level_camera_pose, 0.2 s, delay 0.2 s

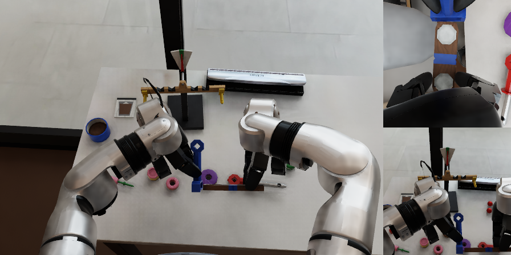R 105 605 225, -26 41 -87, 9 91 40, 37, tips -14 51 127, -13 95 123, -48 37 56. L 0 607 247, 68 24 -69, 10 91 41, 14, tips 20 75 120, 23 95 125, 51 42 48. Camera 709, -1 86 50, 100 1 0
R526651306474541413509591540037t500500500i500500500m500500500 L500652312568524431510591541014t500500500i500500500m500500500

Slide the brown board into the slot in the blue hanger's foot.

R524651307473541413508591541000 L500652312568523431510591540000
